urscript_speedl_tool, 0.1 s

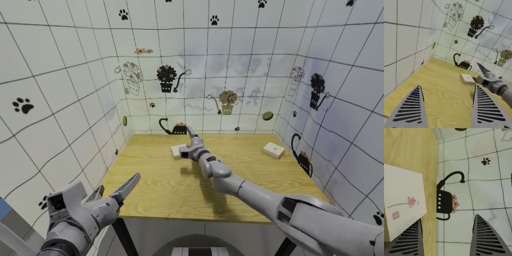R -28 518 755, -32 17 93, 3 -98 19, 119. L -238 412 340, -1 34 94, 94 -31 13, 118. Base. Camera 596, 0 52 85, 100 1 0

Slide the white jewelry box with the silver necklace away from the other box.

speedl(in_tool([0.024, -0.003, 0.003, 0.01, 0.04, 0.00]), a=5) # right
rq_move(2) # right
speedl(in_tool([0.000, 0.000, 0.000, 0.00, 0.00, 0.00]), a=5) # left
rq_move(3) # left
set_base([0.000, 0.000, 0.00])
